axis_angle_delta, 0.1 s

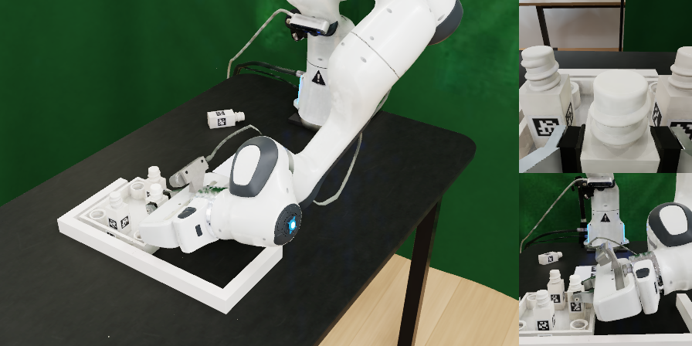R 551 -60 68, -1 -97 -23, -100 1 0, 30. Camera 1278 619 770, -71 -45 -55, -54 84 0

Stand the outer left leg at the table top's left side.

position: 0.0 0.1 -0.7; rotation: -0.86 -0.36 -0.36 0.4; gripper: 0.0
